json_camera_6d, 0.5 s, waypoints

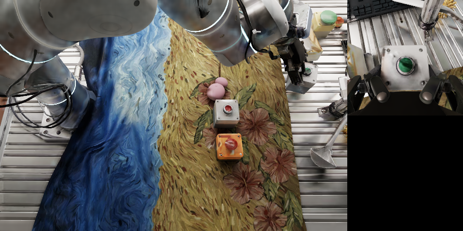R 441 -138 859, 61 46 64, -31 89 -34, 77. Camera 842, -2 -37 -93
{"arm": {"position": [0.441, -0.138, 0.859], "rotation": [0.730, -0.011, -0.683, -0.308, 0.887, -0.343], "gripper": 0.077}}

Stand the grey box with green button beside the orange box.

{"arm": {"position": [0.386, 0.016, 0.766], "rotation": [0.491, 0.315, -0.812, -0.759, 0.613, -0.221], "gripper": 0.036}}
